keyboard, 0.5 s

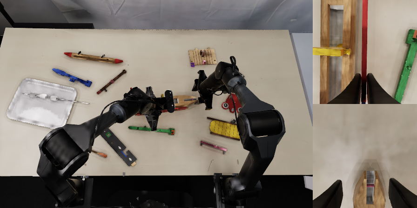R 187 881 360, -29 96 -2, 13 2 -99, 53. L 16 852 282, 25 95 17, 14 14 -98, 5. Camera 933, 2 94 34, 100 -2 0

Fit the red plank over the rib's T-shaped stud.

R> a11 f1 s7 k2 l2 L> x5
